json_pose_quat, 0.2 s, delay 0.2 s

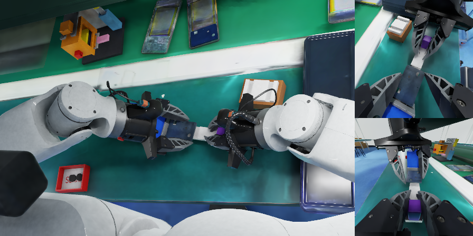R 286 18 50, 10 91 -41, 99 -10 1, 18. L 289 81 54, 16 -48 -86, -95 -30 0, 51. Camera 19 -339 817, 32 48 -82, 17 -88 -45
{"right": {"position": [0.286, 0.018, 0.050], "rotation": [0.361, -0.623, -0.563, -0.405], "gripper": 0.018}, "left": {"position": [0.289, 0.081, 0.054], "rotation": [0.155, 0.778, -0.570, 0.214], "gripper": 0.051}}

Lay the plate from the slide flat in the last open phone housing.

{"right": {"position": [0.291, 0.036, 0.045], "rotation": [0.353, -0.630, -0.564, -0.401], "gripper": 0.000}, "left": {"position": [0.289, 0.093, 0.065], "rotation": [0.193, 0.767, -0.551, 0.268], "gripper": 0.010}}
